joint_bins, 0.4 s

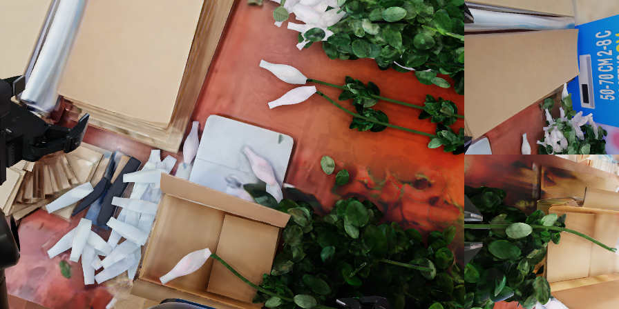R joints 59 -35 -7 -150 34 17 66, 163 -178 137, 15 49 -86, 99 -1 16, 24. L joints 25 7 25 -153 -18 69 -54, 358 330 245, 79 -21 -57, -26 -97 -1, 107. Camera 191 16 1002, 19 5 -98, 27 -96 0

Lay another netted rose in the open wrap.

79 117 134 143 115 145 149 57 128 128 128 128 128 128 128 255
